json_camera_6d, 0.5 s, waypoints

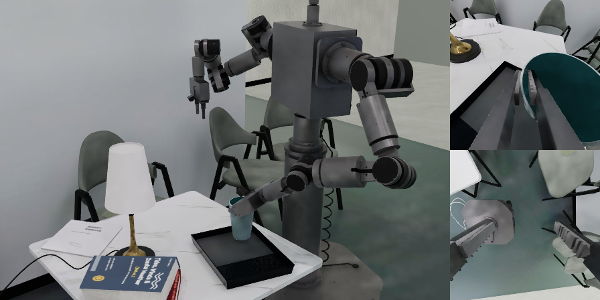R -108 -161 2295, 3 94 34, -35 -31 88, 78. L 26 192 1694, -62 35 70, 61 -34 72, 9. Camera 905, 0 -94 -34
{"right": {"position": [-0.108, -0.161, 2.295], "rotation": [-0.935, 0.146, -0.323, -0.353, -0.310, 0.883], "gripper": 0.078}, "left": {"position": [0.026, 0.192, 1.694], "rotation": [-0.491, -0.871, 0.002, 0.610, -0.342, 0.715], "gripper": 0.009}}

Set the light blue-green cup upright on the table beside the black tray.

{"right": {"position": [-0.108, -0.161, 2.295], "rotation": [-0.935, 0.147, -0.323, -0.354, -0.310, 0.882], "gripper": 0.078}, "left": {"position": [-0.069, 0.149, 1.732], "rotation": [-0.492, -0.871, 0.001, 0.609, -0.343, 0.716], "gripper": 0.000}}
